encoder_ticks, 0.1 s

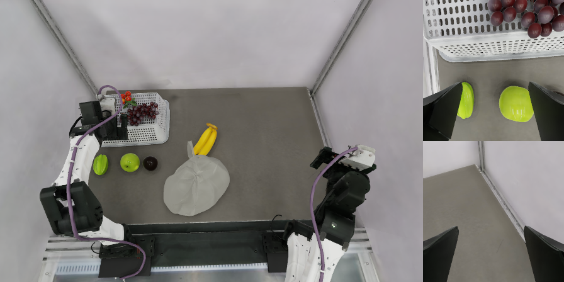R joints -27 26 46 -26 -1 0, 212 -407 316, 89 -43 -13, -43 -90 -1, 86. L joints 9 92 75 -31 3 11, 414 374 163, 65 6 -75, -1 -100 -9, 86. Camera -90 -1 969, 49 -2 -87, -3 -100 1
1745,2339,2568,1747,2035,2050,86,2154,3098,2896,1699,2080,2178,86

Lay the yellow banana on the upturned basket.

1745,2339,2568,1747,2036,2050,87,2023,3094,2914,1780,2051,2109,87
